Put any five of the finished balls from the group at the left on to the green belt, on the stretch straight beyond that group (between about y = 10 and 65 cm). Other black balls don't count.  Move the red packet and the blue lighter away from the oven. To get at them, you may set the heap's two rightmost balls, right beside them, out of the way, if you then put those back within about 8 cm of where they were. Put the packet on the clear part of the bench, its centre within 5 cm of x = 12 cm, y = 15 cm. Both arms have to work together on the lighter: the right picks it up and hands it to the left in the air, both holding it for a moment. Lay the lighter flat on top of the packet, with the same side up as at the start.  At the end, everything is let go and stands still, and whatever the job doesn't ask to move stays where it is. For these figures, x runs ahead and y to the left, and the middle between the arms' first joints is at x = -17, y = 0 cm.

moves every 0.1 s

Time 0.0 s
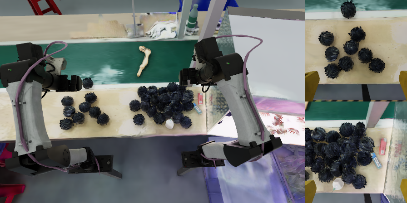C561 R544639357497588548600501505095 L408642349500589545600498504094

L504510498499498500490
L508521496497496499490
L513531494496494499494
L514530493497492500500
L513529494499490500500
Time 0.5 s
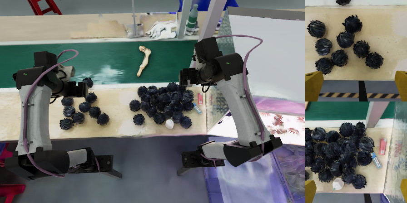C561 R544639357497588548600501505095 L413653347500593537600497507085

L511529495500489500500
L510530496500488500500
L510530497499488500500
L511530498499488500500
L511530497499488500500
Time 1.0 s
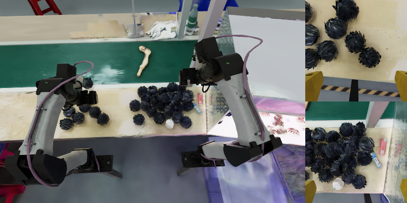C561 R544639357497588548600501505095 L420669343497595530599498516085

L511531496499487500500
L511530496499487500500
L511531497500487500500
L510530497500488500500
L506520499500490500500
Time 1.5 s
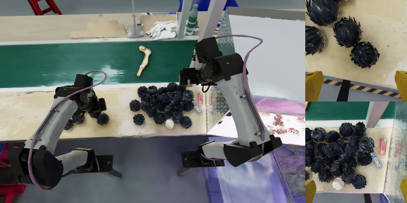C561 R544639357497588548600501505095 L426683340495597524596498527085

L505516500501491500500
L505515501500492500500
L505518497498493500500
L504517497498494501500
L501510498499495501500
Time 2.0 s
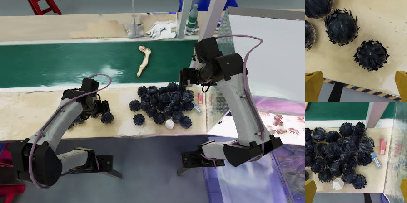C561 R544639357497588548600501505095 L428689340495597523594497533085

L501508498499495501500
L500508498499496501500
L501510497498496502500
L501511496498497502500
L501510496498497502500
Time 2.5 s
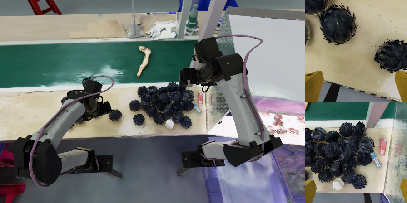C561 R544639357497588548600501505095 L430693340494597522593497536085

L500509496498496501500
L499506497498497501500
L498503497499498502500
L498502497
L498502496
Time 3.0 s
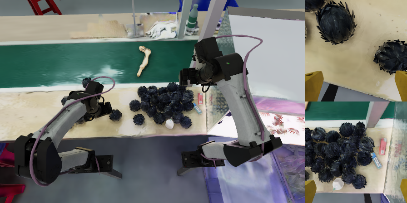C561 R544639357497588548600501505095 L431694340494597522593497537085

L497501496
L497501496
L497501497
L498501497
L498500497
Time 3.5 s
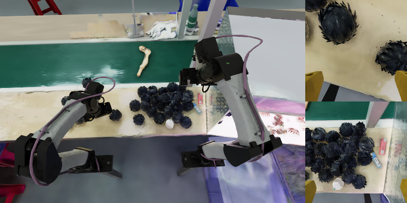C561 R544639357497588548600501505095 L430694339492597522592499538085

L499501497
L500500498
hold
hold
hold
